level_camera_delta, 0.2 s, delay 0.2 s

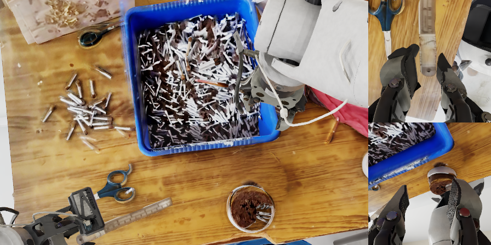R 138 785 279, -3 100 -6, 94 0 -33, 50. L -176 885 78, 47 85 23, 42 1 -91, 20. Camera 962, 0 95 31, 100 0 0

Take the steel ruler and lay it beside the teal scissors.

R516499507505492498500 L489535495501502497480
